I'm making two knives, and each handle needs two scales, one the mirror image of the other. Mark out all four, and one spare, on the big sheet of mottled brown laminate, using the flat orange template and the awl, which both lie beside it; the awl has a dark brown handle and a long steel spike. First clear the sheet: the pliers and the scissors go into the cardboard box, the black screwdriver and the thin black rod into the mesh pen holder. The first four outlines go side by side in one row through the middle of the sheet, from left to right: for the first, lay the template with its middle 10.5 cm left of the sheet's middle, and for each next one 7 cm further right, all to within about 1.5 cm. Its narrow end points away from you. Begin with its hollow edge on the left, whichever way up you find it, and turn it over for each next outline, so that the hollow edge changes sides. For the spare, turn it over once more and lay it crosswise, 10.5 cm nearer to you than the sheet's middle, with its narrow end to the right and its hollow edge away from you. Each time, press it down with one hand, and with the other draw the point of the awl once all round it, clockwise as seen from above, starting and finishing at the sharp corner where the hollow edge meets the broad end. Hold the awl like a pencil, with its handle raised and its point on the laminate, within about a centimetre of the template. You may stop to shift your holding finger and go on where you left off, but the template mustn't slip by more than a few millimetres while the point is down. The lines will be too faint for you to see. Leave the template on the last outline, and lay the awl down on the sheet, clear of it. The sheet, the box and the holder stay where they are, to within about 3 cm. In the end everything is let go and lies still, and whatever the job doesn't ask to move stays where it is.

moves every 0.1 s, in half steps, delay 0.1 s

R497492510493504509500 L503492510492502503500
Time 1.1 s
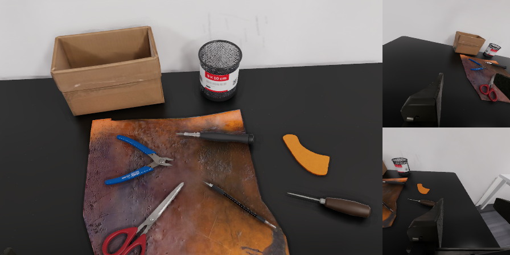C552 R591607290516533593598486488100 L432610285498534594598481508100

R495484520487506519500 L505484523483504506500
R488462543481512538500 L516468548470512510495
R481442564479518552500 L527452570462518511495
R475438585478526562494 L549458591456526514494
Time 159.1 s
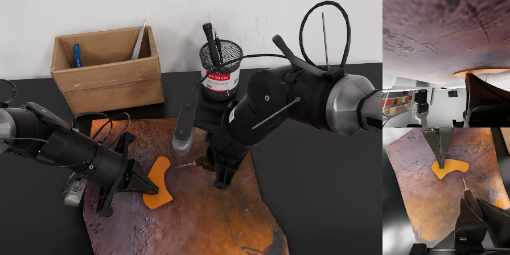C552 R506628331468593518521488597022 L483641323570571495517491598000

R493508479 L468572482494500517500
R495506477 L468572482494500517500
R497506479497502496490 L468572482494500517500
R501506480 L468572482494500517500
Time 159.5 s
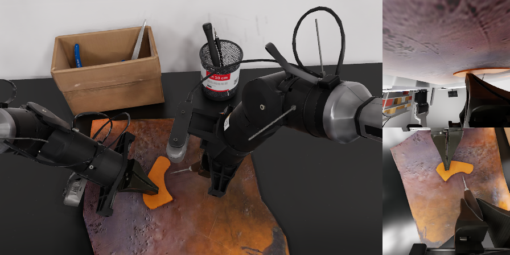C552 R504628328468593518521488597022 L483641323570571495517491598000

R505506476 L468572482494500517500
R507508475 L468572482494500517500
R509508475 L468572482494500517500
R509508477 L468572482494500517500
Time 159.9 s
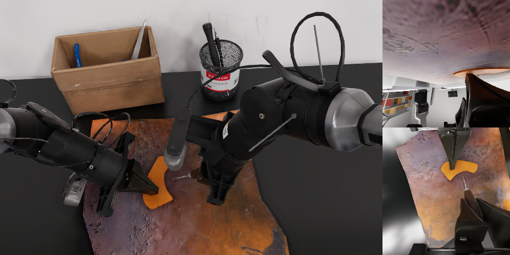C552 R504628324468593518521489597022 L483641323570571495517491598000

R509506477499500496490 L468572482494500517500
R511506477 L468572482494500517500
R513508478 L468572482494500517500
R515508480499500496490 L468572482494500517500
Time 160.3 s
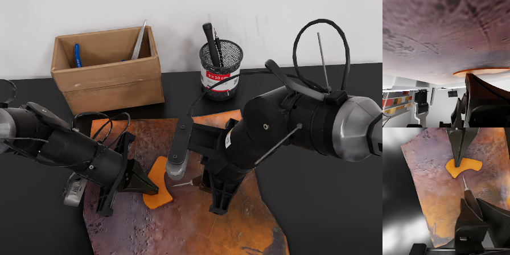C552 R505628321469594517521489597022 L483641323570571495517491598000

R516508482 L468572482494500517500
R519508480499500494490 L468572482494500517500
R518506482 L468572482494500517500
R517506480 L468572482494500517500
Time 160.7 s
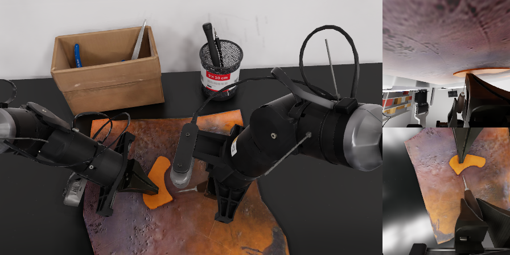C552 R507628318470594517521489597022 L483641323570571495517491598000

R515508478 L468572482494500517500
R510506483 L468572482494500517500
R504506484 L468572482494500517500
R502506486 L468572482494500517500
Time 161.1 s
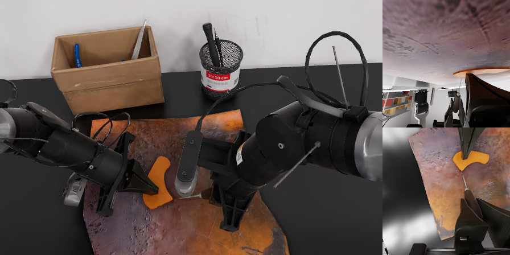C552 R508628315471594517520489597022 L483641323570571495517491598000

R502506488 L468572482494500517500
R497510492497502496490 L468572482494500517500
R493512493495502493490 L468572482494500517500
R493512495495500493490 L468572482494500517500
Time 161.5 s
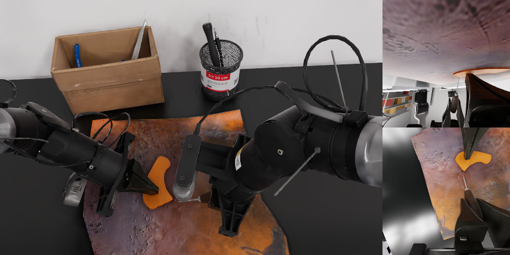C552 R507628314471594517521489597022 L483641323570571495517491598000

R495510495497500496490 L468572482494498517500
R499506496500500500490 L468572482494500517500
R501506496 L468572482494500517500
R502508498 L468572482494500517500
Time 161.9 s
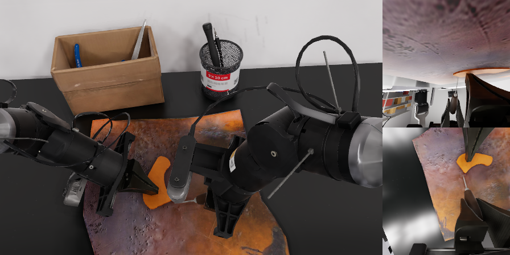C552 R506628313471594517521489597022 L483641323570571495517491598000

R502506498 L468572482494500517500
R502506498 L468572482494500517500
R502506498 L468572482494500517500
R502506498 L468572482494500517500
R502506498 L468572482494500517500
R502506498 L468572482494500517500
R502506498 L468572482494500517500
R502506498 L468572482494500517500
R502504498 L468572482494500517500
R502504498 L468572482494498517500
R502504498 L468572482494500517500
R502504498 L468572482494500517500
R502504498 L468572482494500517500
R502504498 L468572482494498517500
R502504498 L468572482494500517500
R502504500 L468572482494500517500
L468572482494498517500
L468572482494500517500
L468572482494500517500
R500488498 L468572482494498517500
R500474498 L468572482494500517500
R502466498 L487524490494500517500
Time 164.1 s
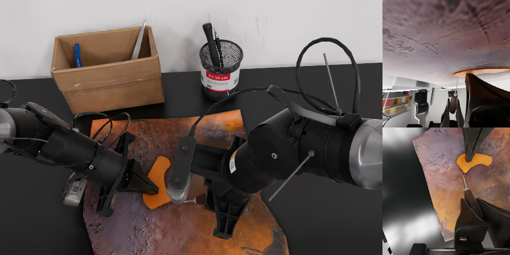C552 R506628313471594517521489597022 L483641323570571495517491598000

R500458500 L504474499494498517500
R514442498 L503466494492500517500
R527428495 L499458494494500511500
R545410494507500507490 L497454490507512511514
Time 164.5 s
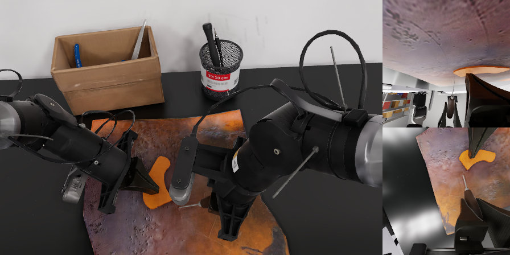C552 R509624311473595515521491597022 L483638323564577493516495599000

R566404492509504507490 L498456484514522514508
R565428529520524517490 L497468475525540527516
R556454564531546526490 L494478469529554538510
R549486603538560533490 L490488472534560547520
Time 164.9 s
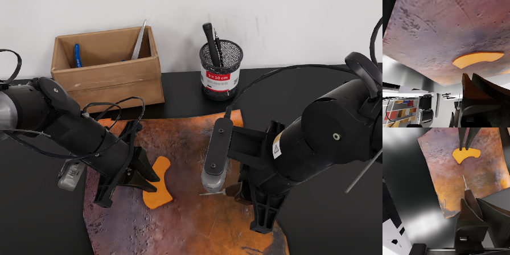C552 R520615312471593523530486594022 L483633321554584492534487593019

R544500629542564536490 L484494482536562551514
R546506639543562538490 L482496498540560552520
R548512639541560540490 L483496510542560550514
R555520632541556542490 L487492522544560548520
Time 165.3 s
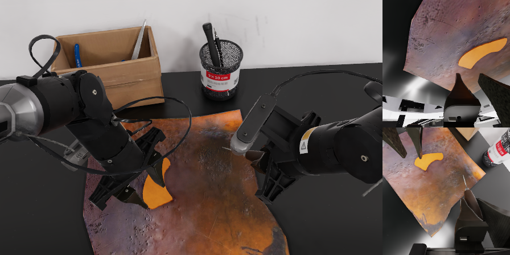C552 R528621331470581551564478574022 L482633318527596495568485572045

R558522627541554544490 L492490531544560548514
R565524620540550546490 L499490536542558546518
R568526612538550551490 L503492539541556544511
R562532597534542551490 L504504533530544534510
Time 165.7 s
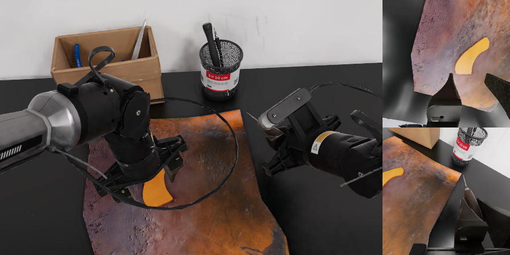C552 R539631348473564572587484547022 L482632322504599512590492542069

R552538583532534549490 L503516525519532527505
R530530562526522536490 L498514516510518517500
R514520546519512525490 L497506510507508509500
R502506533515504512490 L495500507503504504500
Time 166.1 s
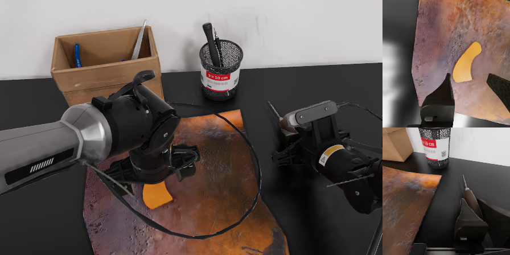C552 R547642356474553581595498532022 L483635324495598518596499529073

R496498530513502508490 L495498507
R497492522512500504490 L495498505
R500492516508500503490 L495498505
R502492512504502501525 L495500505
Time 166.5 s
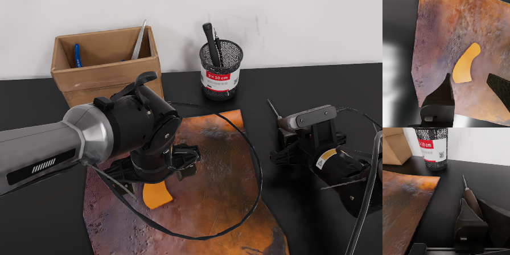C552 R546643358472548584595499532022 L483634324495598519596499528073

R502492512502502500525 L496500503
R502492512502502500520
R500490512
R501490510
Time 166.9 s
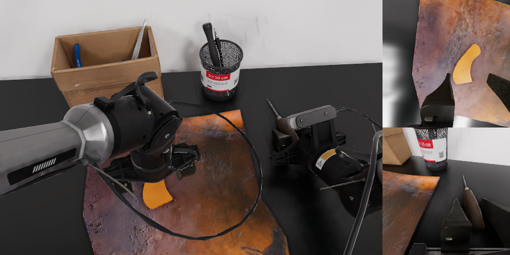C552 R546643358473548583595499532046 L482634325495598520596500528073

R501492508
R501492506
R501492506
R501494504
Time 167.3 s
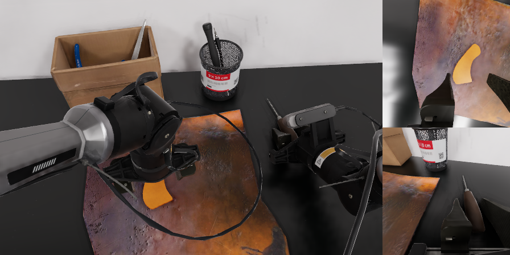C552 R546643359473548584595499531046 L482634325495598520596500528073

R502478502502500500506
R502462500502500500506
R500452500502500500507
R500450498
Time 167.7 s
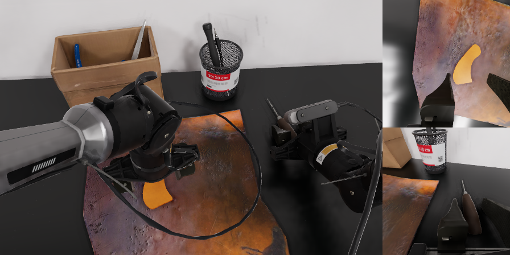C552 R546639360473547584595499531053 L482634325495598520596500528073

R501468496
R501484494
R501496494
R501498494
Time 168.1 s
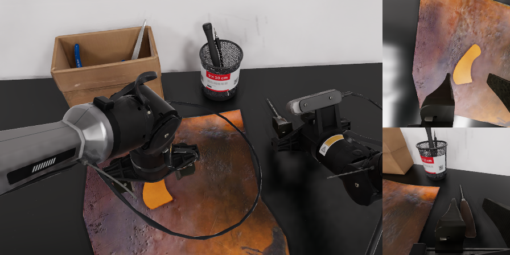C552 R546635360473547584595499531055 L482634325495598520596500528073

R501498496
hold
hold
hold
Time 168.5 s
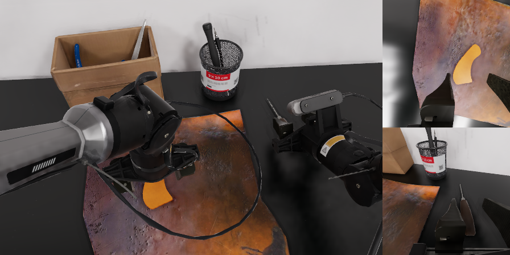C552 R546635360473547584595499531055 L482634325495598520596500528073

hold
L498520502500500500495
L496538501500500500495
L496548501500500500495
L496546501
L500542502
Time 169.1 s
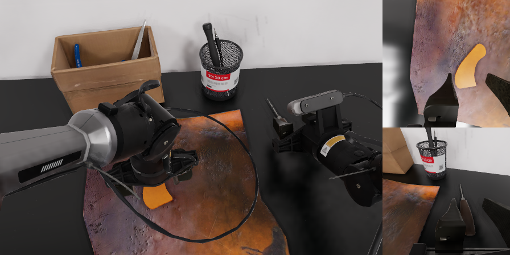C552 R546635360473547584595499531055 L481640325494598519596501527067

L500540500
L500530500
L500520498
L499512496
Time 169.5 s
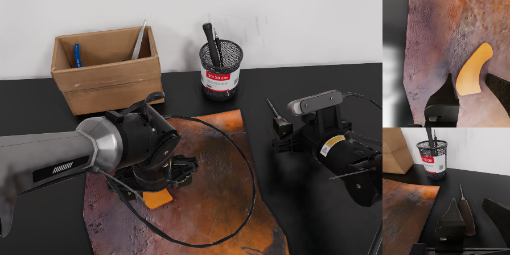C552 R546635360473547584595499531055 L482644326495598520596500526067

L497506496
L497506494500498500495
L499506494500498500495
L499508494498498500492
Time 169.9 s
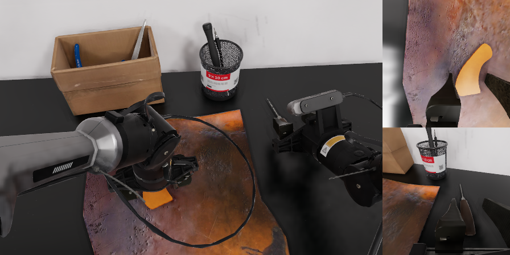C552 R546635360473547584595499531055 L482644326495598521596500527063

L499506494498498500492
L499506494498498500492
L499508494498498500492
L499506494498498500492
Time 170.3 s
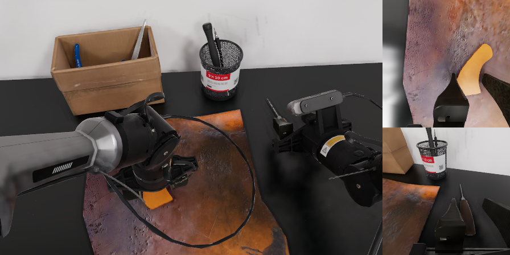C552 R546635360473547584595499531055 L481644326495598521596500527049

L499506494498498500492
L501506496500498500492
L501506496500498500492
L501506496500498500495
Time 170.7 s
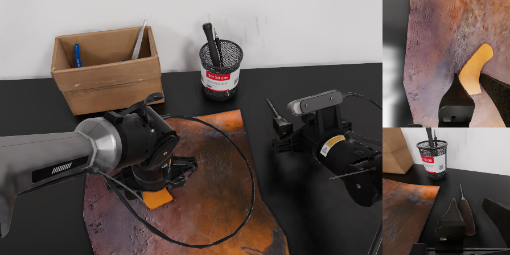C552 R546635360473547584595499531055 L481644326495598521596499528046

L501506496498500500495
L501506496498500500506
L501506496
L501504496
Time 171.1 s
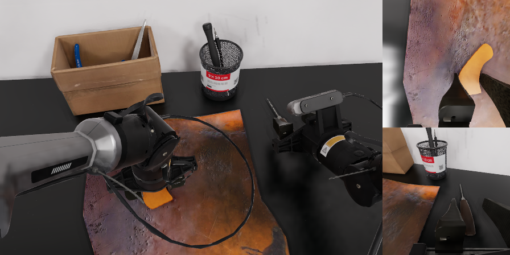C552 R546635360473547584595499531055 L481644326495598521596499528046

L501504496
L501506496
L501506496
L501504496
L501504496
L501504496
L501506496
R510480499495510507500 L501486496
R521462497488522513500 L501466496
R539448483477538523500 L505442480492486483500
R553444469468550532500 L512416467487468464500
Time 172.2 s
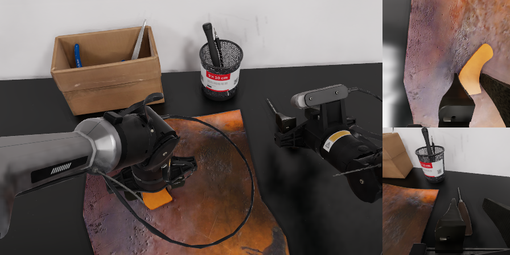C552 R549629359478548585597504522055 L481642324495598519595499530046

R545450447458552545500 L527402451481458447500
R535458434455550553500 L536402438476454440500
R510464421452542560500 L548404430472458436500
R495466415453536562500 L558402429470460434500
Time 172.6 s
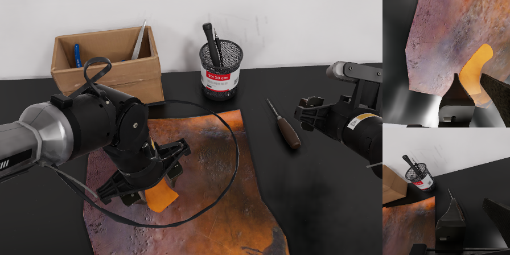C552 R555618349487563577593535488055 L487627314525597507577476559046

R474462408455528567500 L563394434471464432500
R458458406457522569500 L567386438473468430500
R440452405458514571500 L566376444475472428500
R428446406460508573500 L565370450477474426500
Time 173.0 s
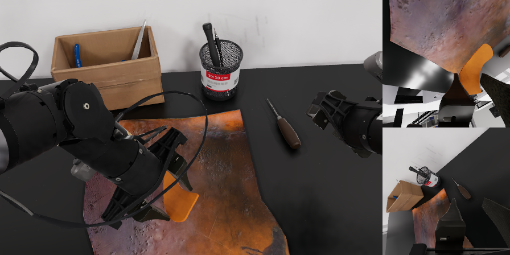C552 R549609335470570565571561466055 L497612304557582501551463578046

R419436407464500572500 L562360458479474427500
R414428406467494570500 L557354463480476425500
R413418408471488569500 L548348470482478423500
R413412408473486569500 L542344475484478421500
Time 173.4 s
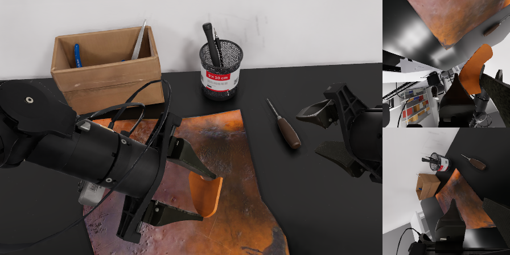C552 R538598323447565555548576457055 L505595299581559503525461589046

R415404408475480567500 L531344482486480424500
R417400408477478568500 L524346487488480426500
R423400413478474564500 L519374492490486438500
R430400418478474562500 L515402494492490451500
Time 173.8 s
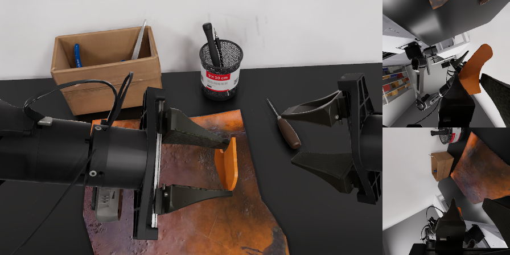C552 R525581309421545541521584450055 L510574298596524513495469595046

R444424438479476550500 L509436495498496469500
R455442458481480540500 L505454491502502482500
R471466476487486524500 L504464488508506489500
R483480488492492513500 L504468486509506491500
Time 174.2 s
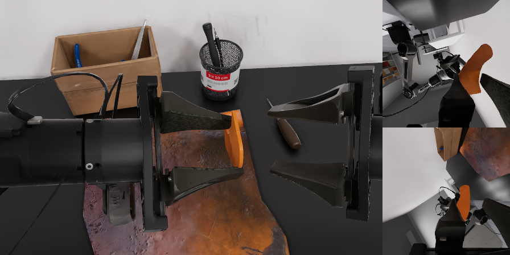C552 R520574302411532532510583445055 L510571299597517515490472596046

R489490494495494507500 L504468488509506491500
R490492497497496506500 L504470488509504493500
R490492497497496506500 L503474490507504495500
R490492497497496506500 L503480494504502497500
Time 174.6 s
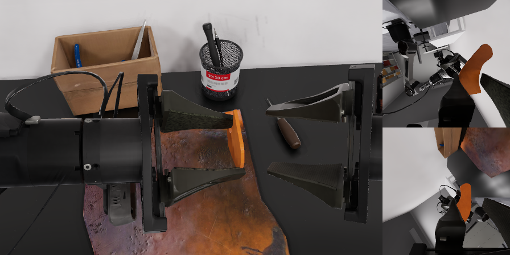C552 R519573302410531531509582444055 L511569298598515514491471595046

R492494497497496504500 L503488496
R494496497 L500492498
R496498497 L500496500
hold
